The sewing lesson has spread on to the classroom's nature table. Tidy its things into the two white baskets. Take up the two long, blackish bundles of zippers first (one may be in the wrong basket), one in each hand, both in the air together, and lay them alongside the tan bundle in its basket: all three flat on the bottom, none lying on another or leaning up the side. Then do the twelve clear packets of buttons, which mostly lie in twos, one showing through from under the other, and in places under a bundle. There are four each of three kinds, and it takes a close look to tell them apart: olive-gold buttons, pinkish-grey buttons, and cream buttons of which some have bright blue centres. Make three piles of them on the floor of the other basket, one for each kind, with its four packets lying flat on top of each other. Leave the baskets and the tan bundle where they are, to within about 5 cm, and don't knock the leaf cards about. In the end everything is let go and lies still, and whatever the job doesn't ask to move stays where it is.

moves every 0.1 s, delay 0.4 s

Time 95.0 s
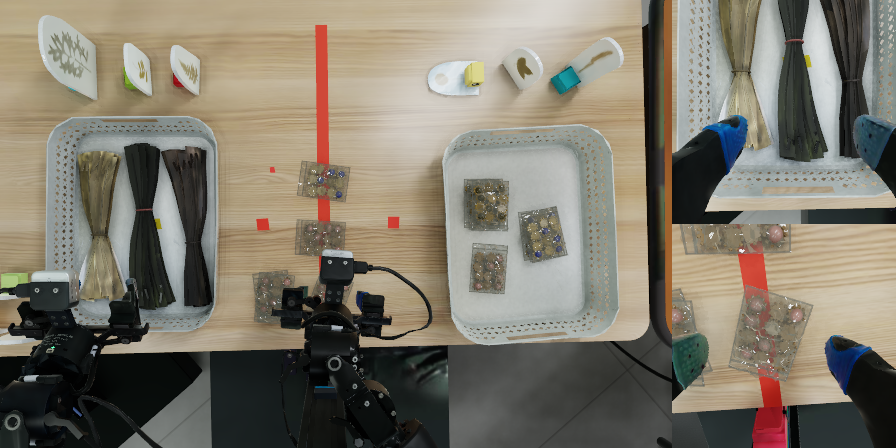C589 R501702225500597523600502493074e532650167 L422678230500582557600499501070e425630147

R501515500
R501530501
R502530498
R501517499
R500506502
R500501503501500500460
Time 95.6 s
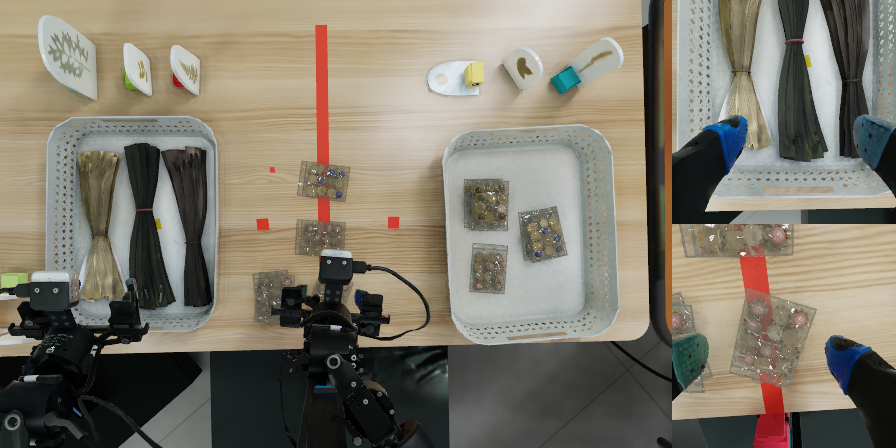C589 R500706225500597525600502493074e532650167 L422678230500582557600499501070e425630147

R500500503501500500460
R500500502500500500460
R499499502500500500460
R500499502500500500460
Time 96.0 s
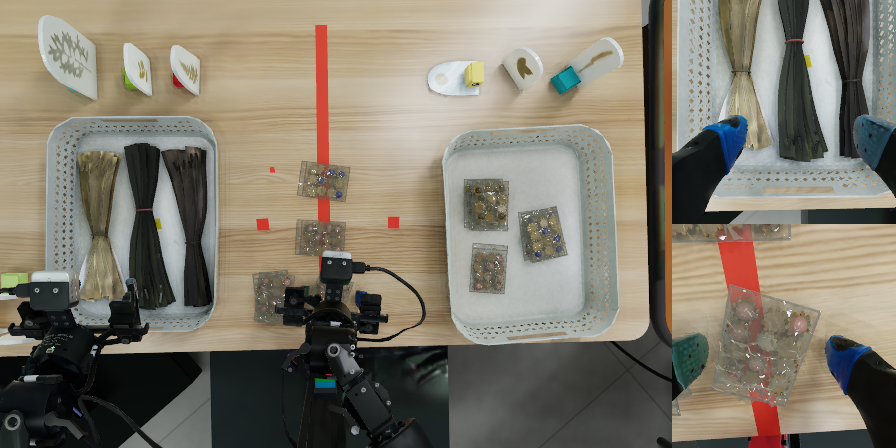C589 R501713224501597523600501493068e531650167 L422678230500582557600499501070e425630147

R500499502500500500460
R504485502
R508471502
R519462506503500500490
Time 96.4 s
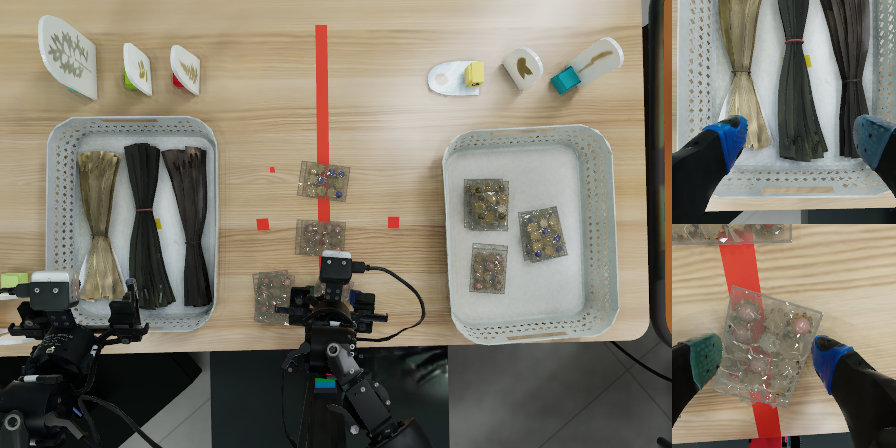C589 R501713224501597523600501493056e531650167 L422678230500582557600499501070e425630147

R526462504
R531463504503500499490
R531462505503500499490e509498492
R519477503e501499493
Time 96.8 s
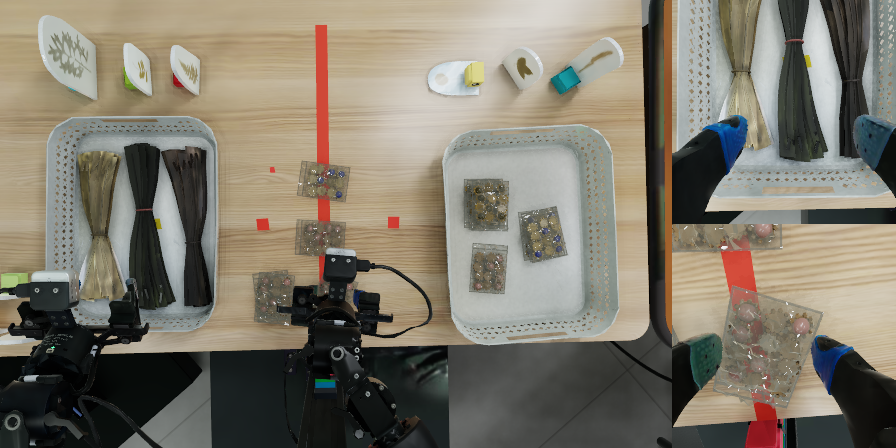C589 R503706225501598522600501492056e533650167 L422678230500582557600499501070e425630147

R508492501
R499500498
R499500498
hold
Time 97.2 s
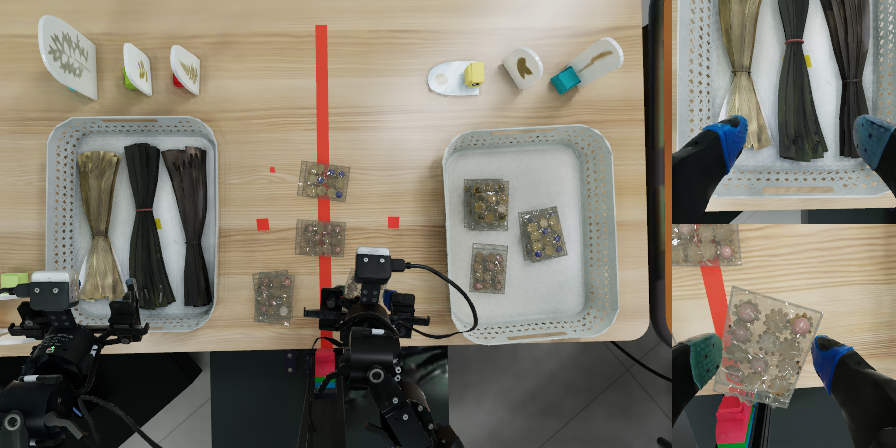C589 R514692227502597525600500493056e539650166 L422678230500582557600499501070e425630147

hold
hold
hold
hold
hold
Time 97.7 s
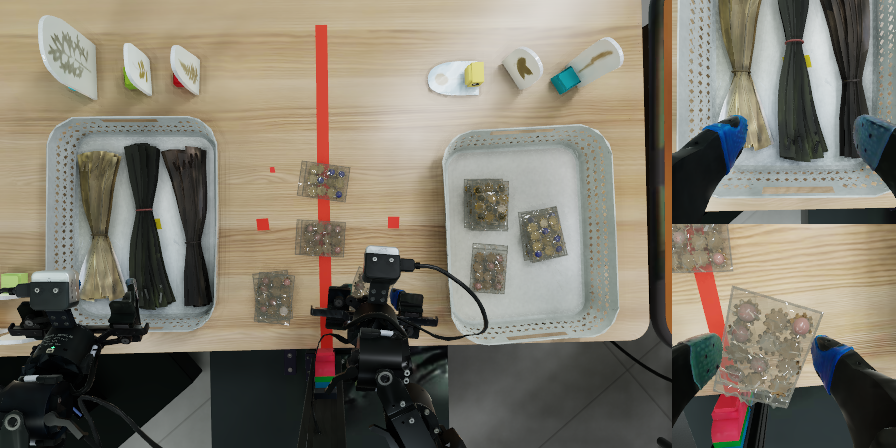C589 R515691227502597525600500493056e539650165 L422678230500582557600499501070e425630147

R514495502500498500490
R528491505500496500490
R532492507501497498490
R532496507501496499490
R534498507500495500490
R543498510501495498490
R527498507501497498490
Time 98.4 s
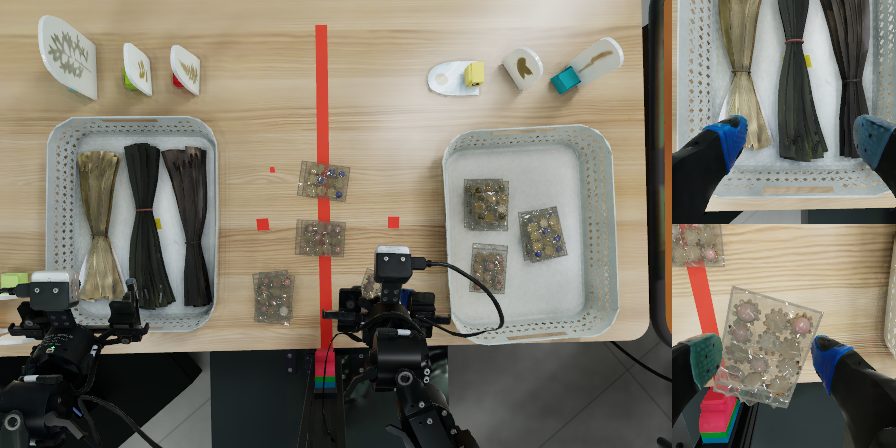C589 R520690227500597524600501497056e543649165 L422678230500582557600499501070e425630147

R528499507501498498490
R532500507501495500490e529490503
R545500509501495498490e536486503
R530500505500497497490
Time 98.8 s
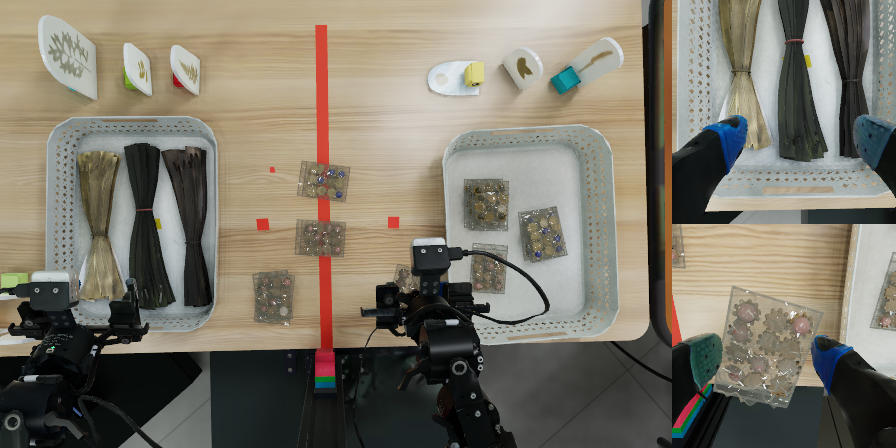C589 R532689230497597523600502504056e551648166 L422678230500582557600499501070e425630147

R528502505500498498490
R532503507500496500490
R544504508500496498490e528483504
R537514506500497499490e524485504
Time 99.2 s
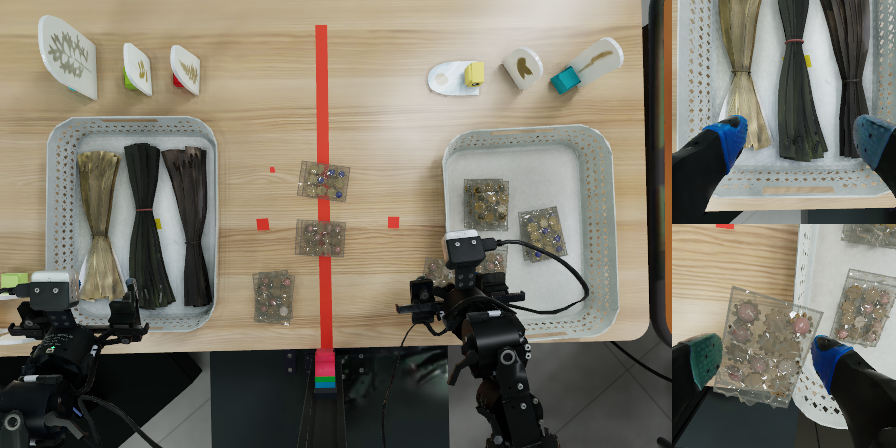C589 R543689232495597523599502511056e561644167 L422678230500582557600499501070e425630147

R533524505
R526527503499500499490
R516516502
R511514503
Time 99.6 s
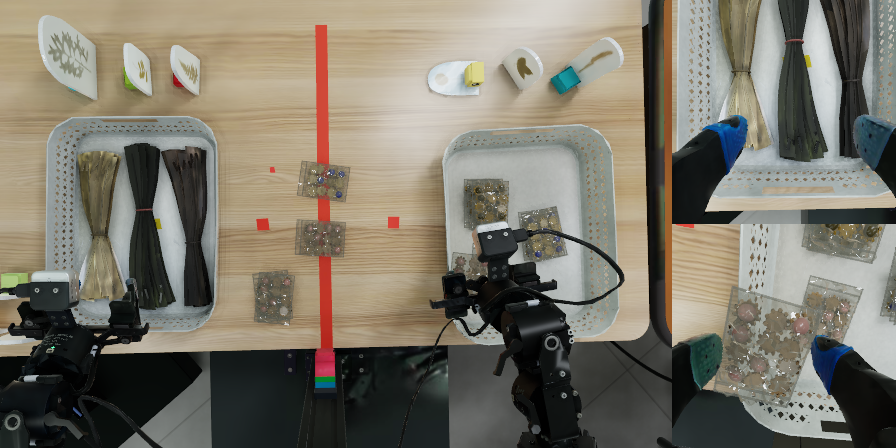C589 R552690234493597523599504517056e567641168 L422678230500582557600499501070e425630147

R509516504
R509517502
R506514501
R504511502
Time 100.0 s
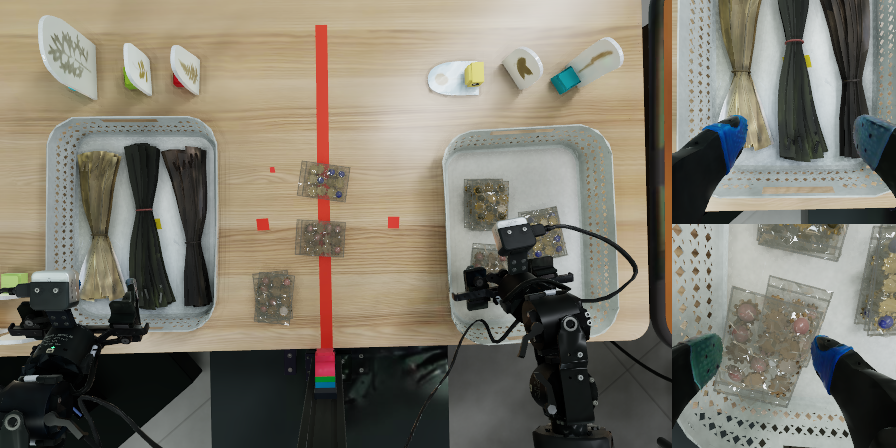C589 R562699236493597523598503518056e569639169 L422678230500582557600499501070e425630147

R504509502
R504508502
R504508502
R503507502
